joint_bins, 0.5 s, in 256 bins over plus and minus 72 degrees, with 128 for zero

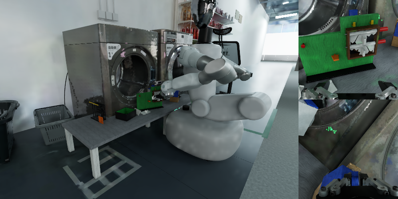R joints -113 47 26 132 -6 -11 16, 374 -218 385, 94 17 -30, 33 -74 59, 16. L joints 138 -62 -61 -139 -22 6 29, 238 211 378, 69 -49 -54, -58 -82 0, 98. Camera -569 1156 758, 67 -68 -29, -71 -70 1

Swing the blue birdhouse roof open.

119 114 133 121 103 142 135 0 128 128 128 128 128 128 128 255
